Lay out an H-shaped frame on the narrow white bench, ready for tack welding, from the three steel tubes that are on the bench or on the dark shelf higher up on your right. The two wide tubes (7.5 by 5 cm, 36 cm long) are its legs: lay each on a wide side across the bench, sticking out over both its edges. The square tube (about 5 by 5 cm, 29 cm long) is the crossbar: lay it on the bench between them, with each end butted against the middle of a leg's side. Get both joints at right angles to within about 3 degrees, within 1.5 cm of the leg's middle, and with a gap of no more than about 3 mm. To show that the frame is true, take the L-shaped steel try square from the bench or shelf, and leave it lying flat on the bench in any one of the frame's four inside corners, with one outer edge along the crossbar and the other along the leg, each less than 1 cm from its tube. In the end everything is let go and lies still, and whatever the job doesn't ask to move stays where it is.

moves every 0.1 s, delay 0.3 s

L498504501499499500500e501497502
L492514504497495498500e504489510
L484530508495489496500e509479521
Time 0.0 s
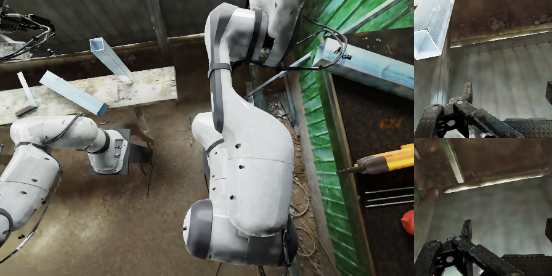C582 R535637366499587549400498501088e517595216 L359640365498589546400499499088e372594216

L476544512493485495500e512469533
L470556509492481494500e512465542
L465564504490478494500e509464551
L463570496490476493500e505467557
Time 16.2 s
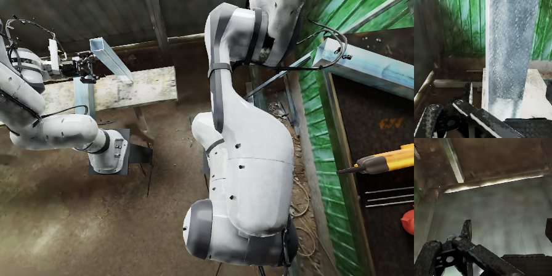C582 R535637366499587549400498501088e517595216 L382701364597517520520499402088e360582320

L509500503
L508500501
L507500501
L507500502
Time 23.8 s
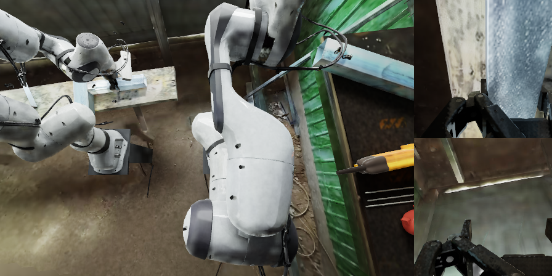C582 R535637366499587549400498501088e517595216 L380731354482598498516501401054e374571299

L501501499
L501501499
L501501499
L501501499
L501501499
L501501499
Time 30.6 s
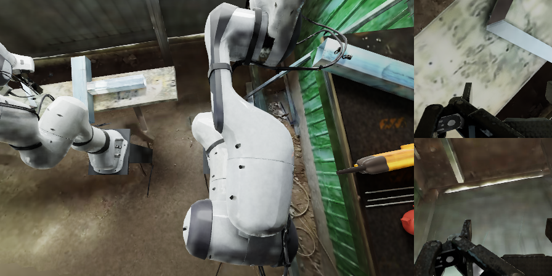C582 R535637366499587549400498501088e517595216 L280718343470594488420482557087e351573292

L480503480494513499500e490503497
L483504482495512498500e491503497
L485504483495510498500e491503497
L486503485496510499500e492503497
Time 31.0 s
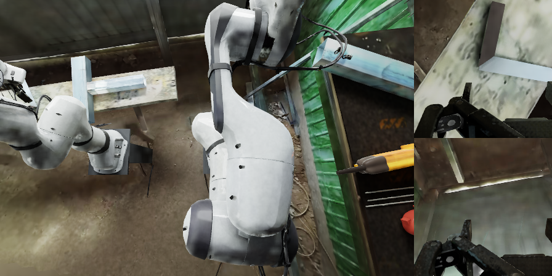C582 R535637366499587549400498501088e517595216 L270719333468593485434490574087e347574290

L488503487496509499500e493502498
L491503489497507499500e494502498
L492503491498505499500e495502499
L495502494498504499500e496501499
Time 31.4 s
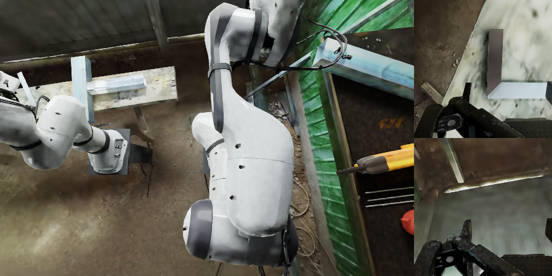C582 R535637366499587549400498501088e517595216 L264720326467593482446497584087e344575289

L497501498e498501499
Le498501500
hold
L501502501
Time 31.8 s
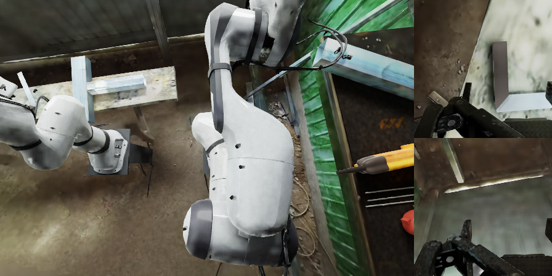C582 R535637366499587549400498501088e517595216 L261721322467593481451500587087e342575288

L501502501
hold
hold
hold
hold
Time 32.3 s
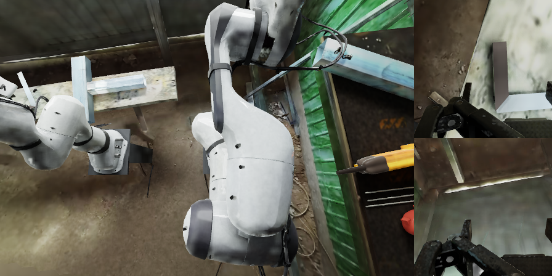C582 R535637366499587549400498501088e517595216 L261721322467593481452501587087e342575288

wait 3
L500508500500499500460
L501515500500499500460
L500521500500499501462
L499518500500499501473
L499513500500500501483
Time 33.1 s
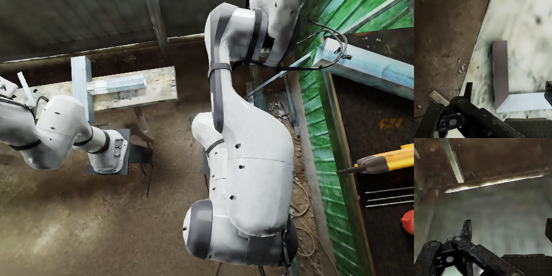C582 R535637366499587549400498501088e517595216 L261723322468593481451501587080e341576289

L499508500500500500494
L499507499
L499507499
L499508500
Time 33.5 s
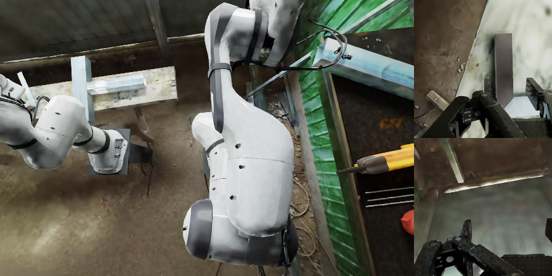C582 R535637366499587549400498501088e517595216 L262730322468593481450501587047e335579291

L499507500
L499507500
L499506500
L499503500
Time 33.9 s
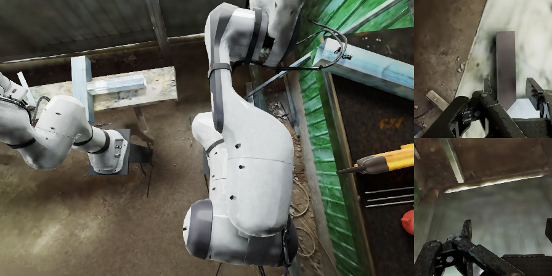C582 R535637366499587549400498501088e517595216 L262733322469593481450501587047e332581292

hold
hold
hold
hold
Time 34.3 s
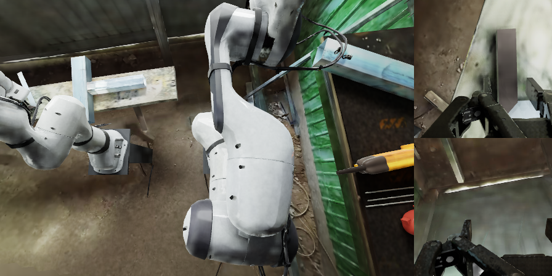C582 R535637366499587549400498501088e517595216 L261735322468593481450501587047e331582292

hold
hold
L500500500500500501460
L500500500500500501460
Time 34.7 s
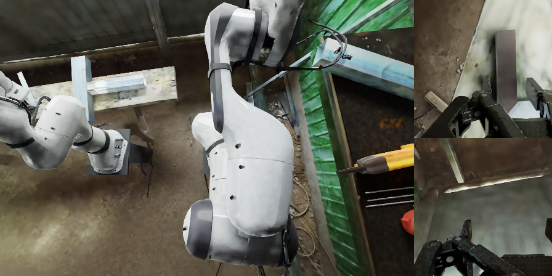C582 R535637366499587549400498501088e517595216 L261735322468593481450501587047e331582293

L501500500500500500460
L500500500500500500466
L500500500500500500477
L500500500500500500478
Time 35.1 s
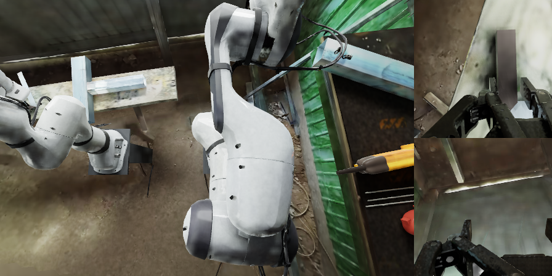C582 R535637366499587549400498501088e517595216 L261735322467592481450500587029e331582293

L500482500500500500478
L500464500
L500447499
L502445498
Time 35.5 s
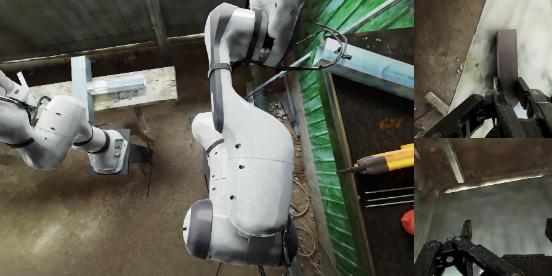C582 R535637366499587549400498501088e517595216 L261734322468593481450500587022e333581292

L503451500
L502454500
L502475500
L502495500
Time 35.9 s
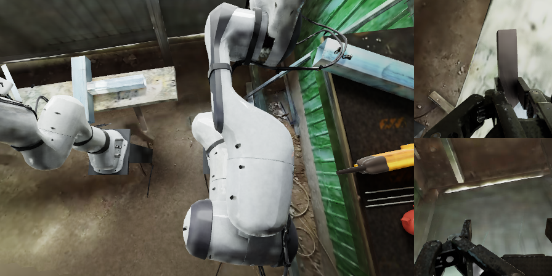C582 R535637366499587549400498501088e517595216 L261714322467592481450500587022e347573287

L501507500
L499502501
L498497500
hold
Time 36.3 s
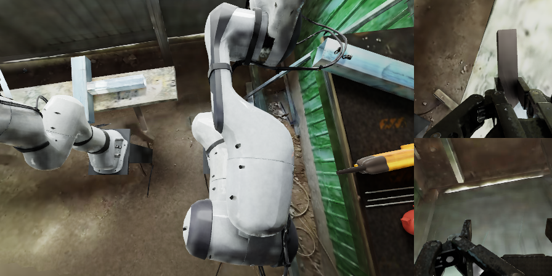C582 R535637366499587549400498501088e517595216 L262705322468593481450501587022e357570285

hold
hold
hold
L501501503e500500501
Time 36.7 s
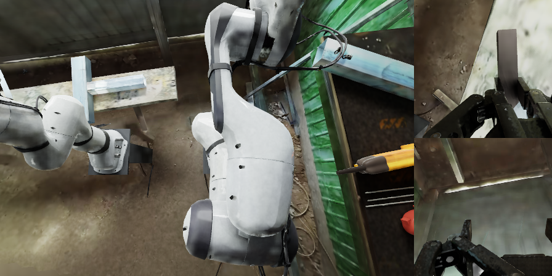C582 R535637366499587549400498501088e517595216 L261705322467593481450500587022e356570285

L506501508501498500490e501500502
L514503517503495499490e503500503
L523504524504492499490e505499505
L531505529504490498490e507499506
L538505533504488498490e509499506
L546505535505486497490e511499506
L553506536504485497490e512499506
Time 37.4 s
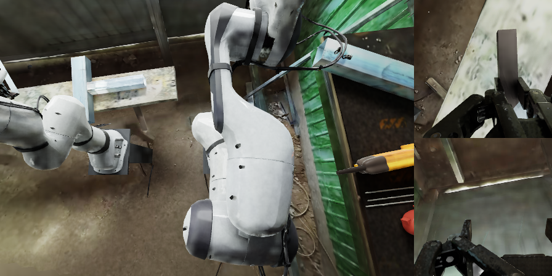C582 R535637366499587549400498501088e517595216 L270707332471594482441497581022e358570287

L559507534504484497490e512499505
L564507532503483497490e512499504
L570507528503482496490e513499503
L574506523501482496490e513499501
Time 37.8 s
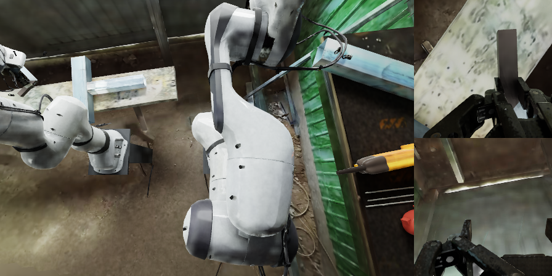C582 R535637366499587549400498501088e517595216 L288709346477596483426495568022e361570290

L576506517500481496490e512499500
L577506510499481497490e511499499
L576505505498482497490e511499498
L575504498497482498490e510499497
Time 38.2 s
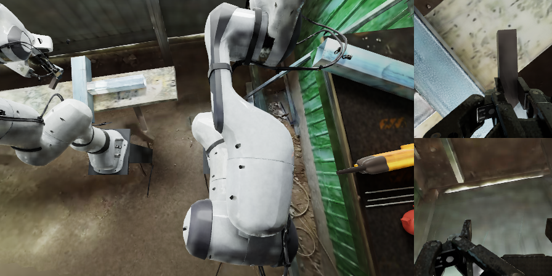C582 R535637366499587549400498501088e517595216 L319713358487597481411497545022e367569292

L572503493496483498490e509499497
L567503488495484499490e508499496
L561502485495485499490e507499496
L554501484495487500490e506499496
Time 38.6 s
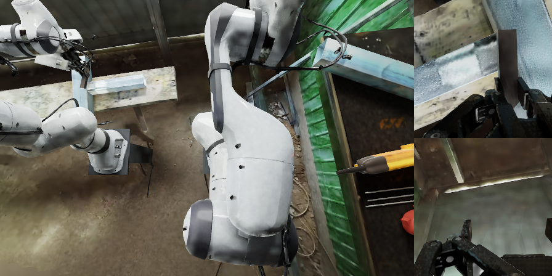C582 R535637366499587549400498501088e517595216 L351715359496597475402501519022e372569292

L548500482495488500490e505499495
L539499483495490500490e504499495
L530499485496492500490e503499496
L521499489498494500490e502499496
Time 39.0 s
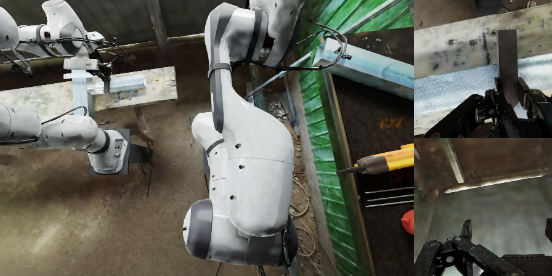C582 R535637366499587549400498501088e517595216 L377716353502594467400502498022e375569291

L512499493499497500490e501499497
L504499497e499500498
hold
hold
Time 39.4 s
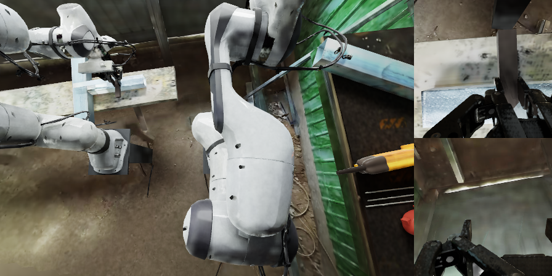C582 R535637366499587549400498501088e517595216 L389716348505593463401500488022e377568290

hold
hold
L510500496
L520500493
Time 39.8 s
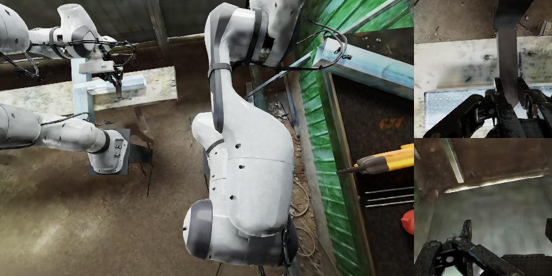C582 R535637366499587549400498501088e517595216 L389716348505593463401500487022e377568290

L531500491
L532500491
L532500490
L531500490
L532502491
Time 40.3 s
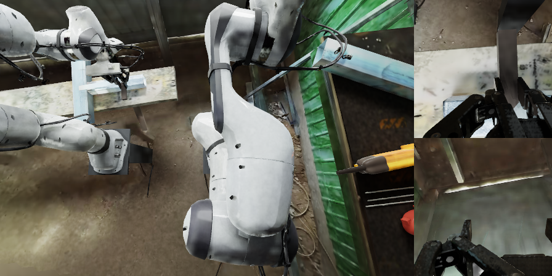C582 R535637366499587549400498501088e517595216 L398716345505592462401500488022e378568288

L531504491
L522517494
L513526497
L504521501
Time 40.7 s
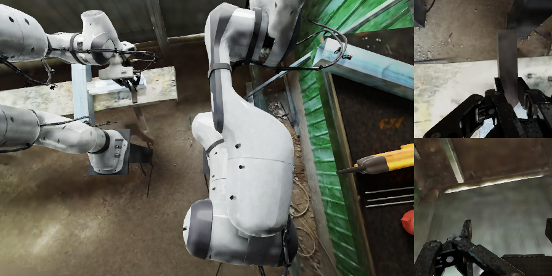C582 R535637366499587549400498501088e517595216 L411716341505593462401500488022e381568288

L503516501
L502513501
L501519500
L501517501
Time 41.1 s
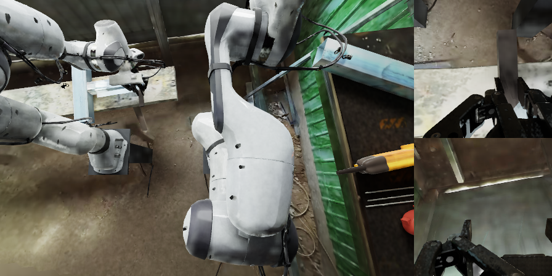C582 R535637366499587549400498501088e517595216 L415724339505593462401500487022e384570296

L502511502
L502507502
L501508502
L501508502
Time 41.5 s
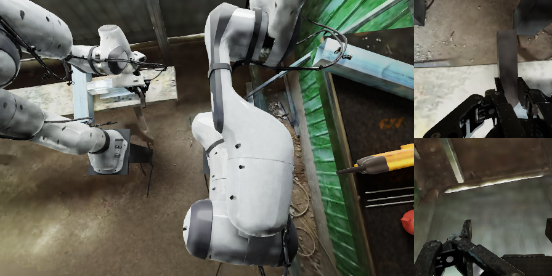C582 R535637366499587549400498501088e517595216 L415730339505593462401500487022e386572302

L501506501
L501505503
L501505504
L500505504
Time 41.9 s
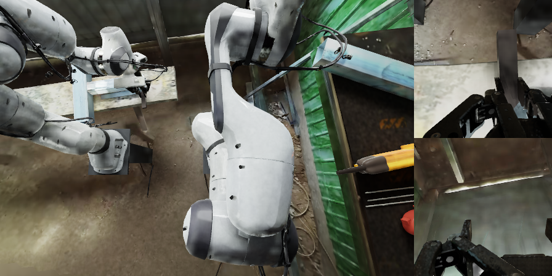C582 R535637366499587549400498501088e517595216 L415733340505593462401500487022e387573305

L500503502
hold
hold
hold
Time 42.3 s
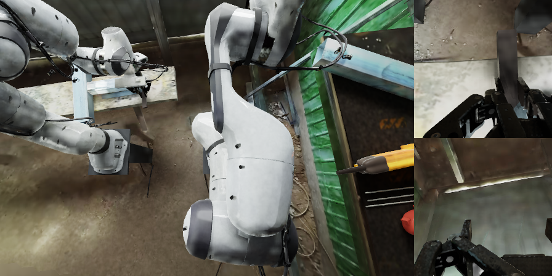C582 R535637366499587549400498501088e517595216 L415734341505592462401500487022e388574307

L500500501500500500540
L500500501500500500540
L500500500500500500540
L499500499500500500540
L499487499500500500540
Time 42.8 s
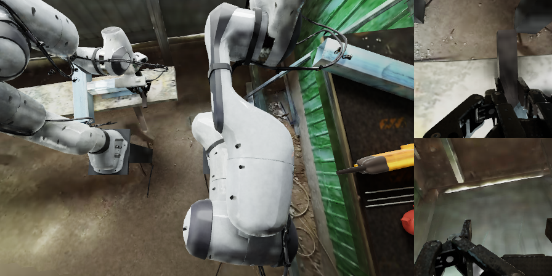C582 R535637366499587549400498501088e517595216 L415734341505593463401500487027e388574307

L500473500500500500536
L500461499500500500527
L498461498500500501517
L498480498500500501507
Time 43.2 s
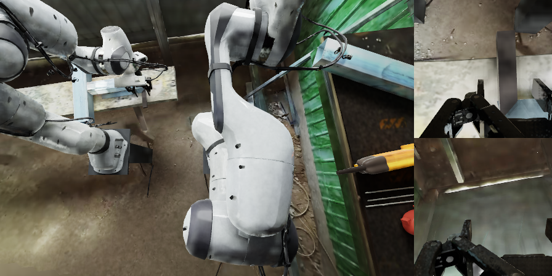C582 R535637366499587549400498501088e517595216 L416732341506593463401501487066e387573304

L498495499
L499504499
L500502501
hold
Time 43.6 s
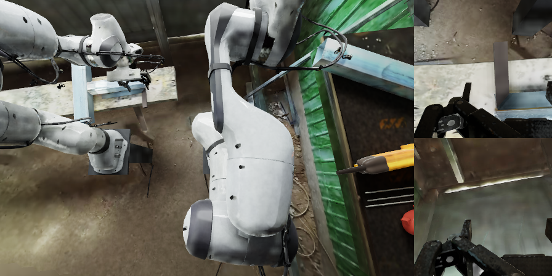C582 R535637366499587549400498501088e517595216 L416719341505593463401501487088e383569291

hold
hold
L488494505500495500500e495499495
L460480516500484501500e485496481
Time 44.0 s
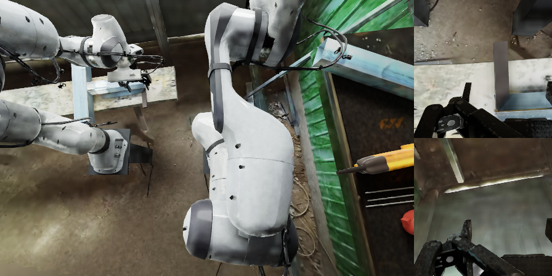C582 R535637366499587549400498501088e517595216 L416720341505593463401501487088e382569291

L426465521500473500500e476493463
L409457513500469500500e478495450
L422462499500472499500e488498451
L454477494499482500500e496500469
L485493497499494500500e499500491
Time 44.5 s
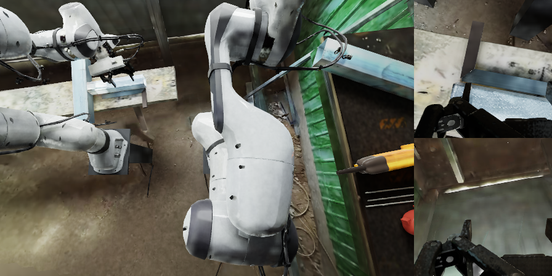C582 R535637366499587549400498501088e517595216 L394710347515593466409500458088e377568283

L501502500
L503502502
hold
hold
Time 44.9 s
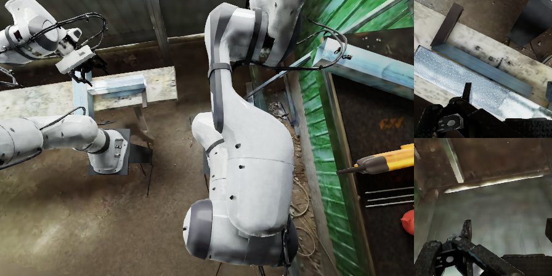C582 R535637366499587549400498501088e517595216 L377702346523593470420500440088e374567271

R502498500500501500500e499499501
R510494501499504501500e495494505
R520487502497509501500e489488512
R531481502495513502500e484481520
R538476502495516503500e482478526
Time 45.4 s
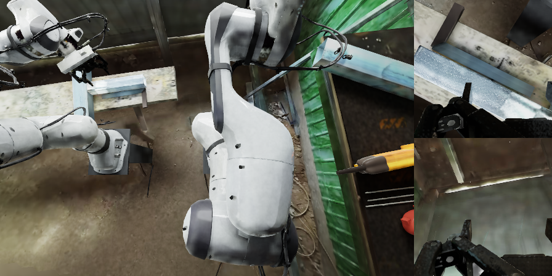C582 R536636366500587549400497504088e515594218 L377702346523593470420500439088e374567271

R546473501495519503500e481476531
R551470499494522504500e482474537
R557468497493525505500e485472545
R562467493493527505500e490472550
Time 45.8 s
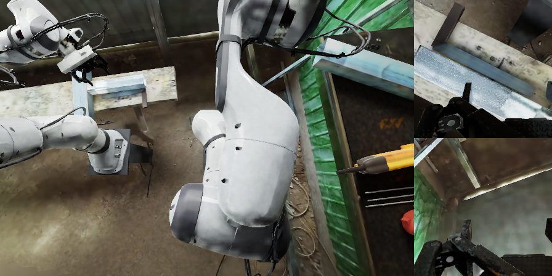C582 R552627367507590542404494528088e509586228 L377702346523593470420500439088e374567271

R565468489493528506500e496475553
R566470485493529506500e503477554
R569471481493530507500e512479556
R569474476494530507500e519483554
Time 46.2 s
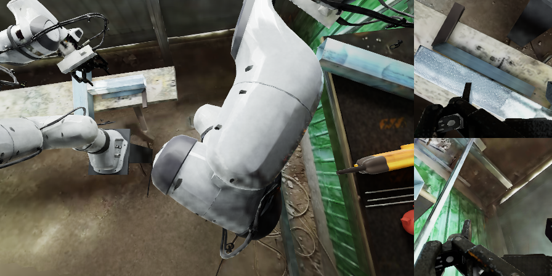C582 R575615365513594531421491560088e505577243 L377702346523593470420500440088e374567271

R567477470494529507500e526488549
R564481465495528508500e532492544
R560485462496528508500e537495538
R556488459496527507500e540499531
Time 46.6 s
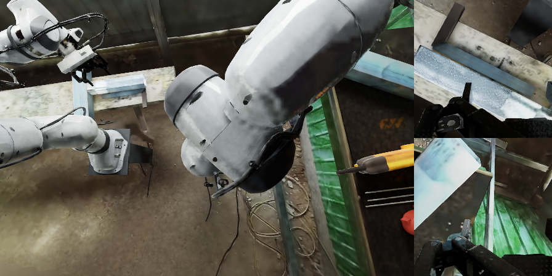C582 R604604355515598516457492590088e510569265 L377702346523593470420500440088e374567271

R549491458496525507500e540502524
R542493458497522506500e539504518
R537495460498519505500e536506512
R528497465499517505500e530506507
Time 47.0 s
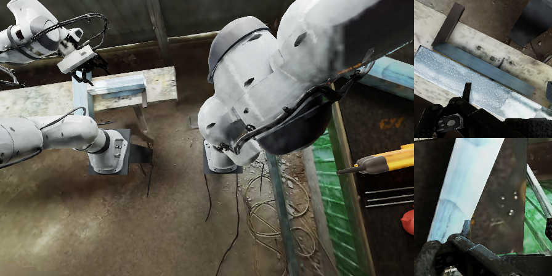C582 R632599336507600504504496600088e527568280 L377702346523593470420500440088e374567271

R521498471499514504500e526506505
R515499479499509503500e519505503
R508499488500505502500e511503501
R502498497e504501500
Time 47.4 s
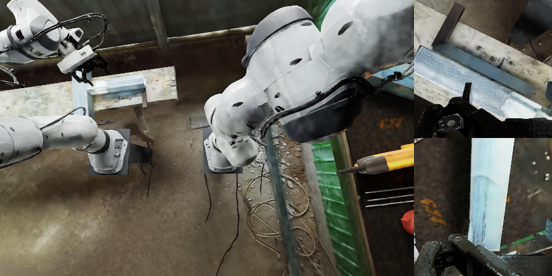C582 R645599321501600501528499596088e538570284 L377702346523593470420500440088e374567271

hold
hold
hold
hold
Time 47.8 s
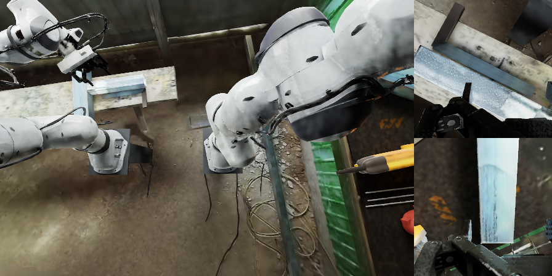C582 R648598317499600501534500594088e543571285 L377702346523593470420500440088e374567271

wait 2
R494509502
R489517504
R485525506
R484527505
R484529505
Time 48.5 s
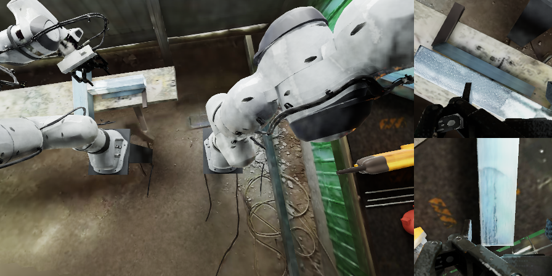C582 R647600318498600500534500594088e541570285 L377702346523593470420500440088e374567271

R485528505
R491517503
R492514503
R492514503
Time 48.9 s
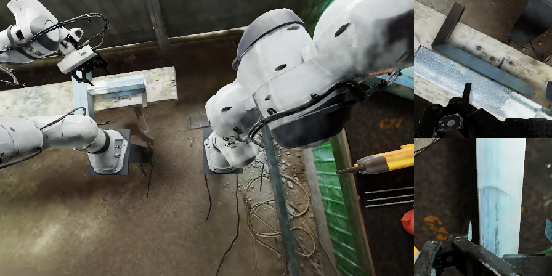C582 R640611320498600501534500594088e532568281 L377702346523593470420500440088e374567271

R490517504
R493511502500499499500
R495508501
R496508502
